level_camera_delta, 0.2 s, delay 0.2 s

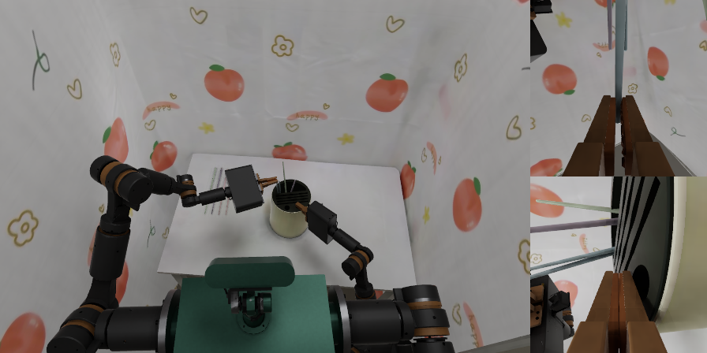R 106 1001 568, -67 16 72, 11 99 -12, 0. L 14 882 598, 95 4 31, -30 -19 93, 3. Camera 1207, -1 82 57, 100 2 0

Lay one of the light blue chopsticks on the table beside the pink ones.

R500500500500500500500 L498475496501509502497
